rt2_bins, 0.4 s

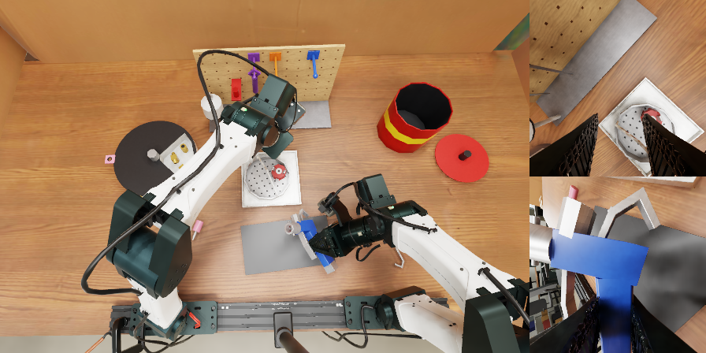R 155 -90 63, -12 72 -69, 38 -61 -70, 28. L 409 5 133, 38 -18 -91, -70 -70 -16, 48. Camera 68 26 801, 34 0 -94, -3 -100 -1

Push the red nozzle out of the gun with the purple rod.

0 128 128 128 128 128 128 255 148 135 135 101 91 165 137
